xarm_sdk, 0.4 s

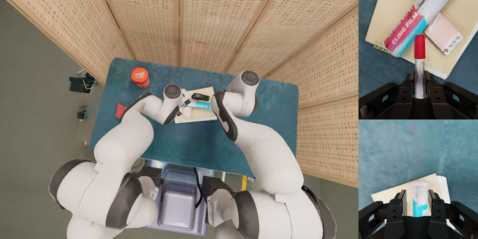R 600 -159 150, 0 -1 -100, -100 -1 0, 36. L 519 134 95, 0 0 -100, -74 -68 0, 14. Camera 313 76 1003, 16 2 -99, 16 -99 0
right.set_servo_cartesian([599.6, -158.8, 150.3, -179.9, -0.4, -89.6])
right.set_gripper_position(355)
left.set_servo_cartesian([519.2, 133.9, 94.8, -179.8, 0.0, -47.5])
left.set_gripper_position(143)

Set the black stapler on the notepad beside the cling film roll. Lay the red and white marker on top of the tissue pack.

right.set_servo_cartesian([599.8, -158.9, 150.5, -179.9, -0.4, -89.7])
right.set_gripper_position(356)
left.set_servo_cartesian([523.2, 105.0, 93.4, -179.9, -0.2, -64.5])
left.set_gripper_position(0)
